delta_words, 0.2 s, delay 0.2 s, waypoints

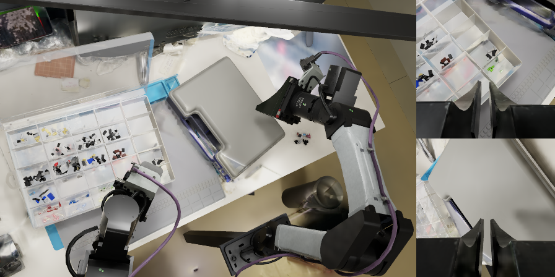R 376 792 289, -44 76 48, 85 53 -5, 8. L 87 816 96, 36 49 79, 92 -7 -38, 10. Camera 936, 28 93 23, 96 -28 0

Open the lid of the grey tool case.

R right 69 down 7 near 4 tipnear 7 cw 4 tipleft 11 close 1 L right 72 up 23 away 5 tipaway 9 cw 11 tipright 2 close 1
